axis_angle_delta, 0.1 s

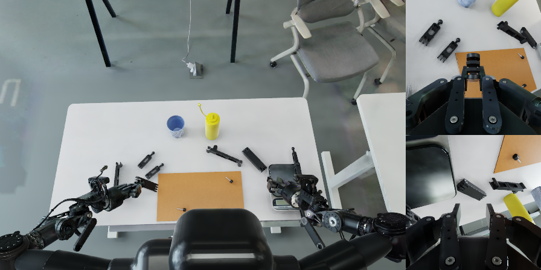R 341 -279 131, 61 31 -73, -7 94 34, 41. L 319 256 150, 54 -54 -65, -22 -83 51, 20. Camera 34 -2 1272, 41 1 -91, 0 -100 -1

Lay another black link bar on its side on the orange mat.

right position: -1.4 6.0 1.1; rotation: 0.97 0.25 0.04 12.4; gripper: 4.2
left position: -0.8 -3.7 -0.9; rotation: -0.45 0.74 0.51 23.7; gripper: 0.8
